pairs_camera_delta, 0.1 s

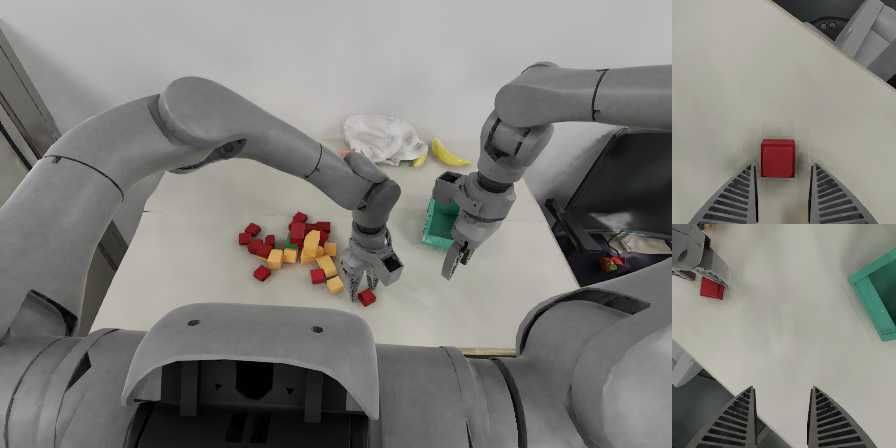R 256 90 822, -3 68 74, 74 -48 47, 51. L 62 163 936, -2 68 74, -83 40 -39, 51. Camera 821, 3 -67 -74

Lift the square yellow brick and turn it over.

R: position x=+0 y=+0 z=+0 rotation rx=+0.1 ry=+0.0 rz=+0.0 grip=+1 | L: position x=+2 y=-11 z=-11 rotation rx=+0.2 ry=+0.1 rz=-0.2 grip=+1
